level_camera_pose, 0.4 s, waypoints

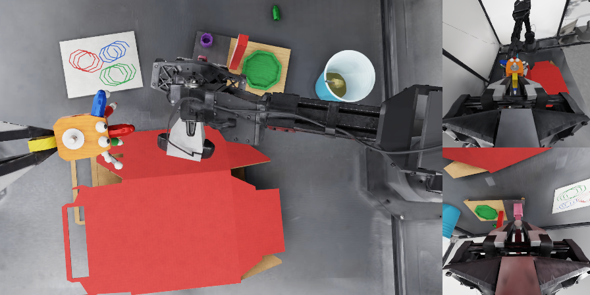R 14 766 182, 7 91 41, -98 0 17, 18. L -165 489 33, 87 44 24, 14 24 -96, 12. Camera 867, 7 100 6, 100 -7 0
R504692295507591541402500517018 L459622258587544524514524404012

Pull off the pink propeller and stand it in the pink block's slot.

R504692296509591541402502518032 L459622258587544524514524404000
